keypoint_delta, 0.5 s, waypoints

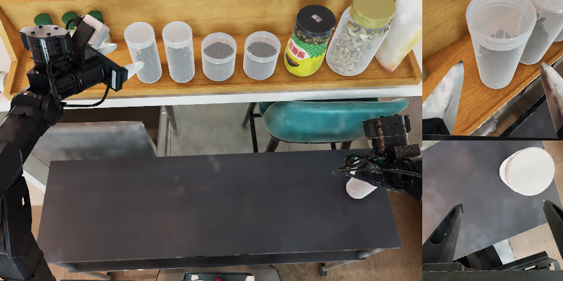R 343 738 289, 14 92 37, 94 0 -35, 84. L -184 582 492, 55 40 73, 80 0 -60, 72. Camera 776, -1 89 45, 100 1 0

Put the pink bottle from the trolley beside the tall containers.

R527522510534500508502502465 L500499500504500495498499501
